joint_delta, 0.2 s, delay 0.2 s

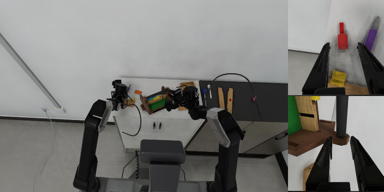R joints 23 119 -71 -25 11 -93, 484 -87 130, 73 54 -41, 38 18 91, 28. L joints -16 132 -80 -18 19 -13, 557 231 36, 81 11 -57, 12 -99 -1, 40. Camera -84 50 927, 56 2 -83, 3 -100 0

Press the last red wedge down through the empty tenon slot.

R500500500500500500501 L505525479488495503501
